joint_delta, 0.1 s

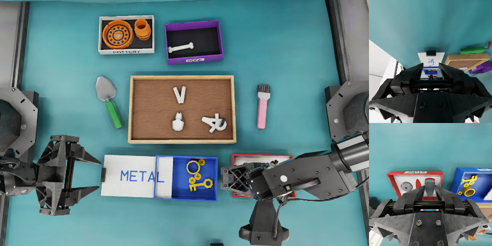R joints 23 12 31 2 47 -64, -140 -157 31, -2 -2 -100, 6 100 -2, 28. L joints -36 -17 58 34 28 120, -123 202 86, -4 -50 -87, 100 -6 -1, 47. Camera -128 -3 673, 20 0 -98, -2 -100 0

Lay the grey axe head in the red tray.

R498505502501493498472 L500500500500500500501
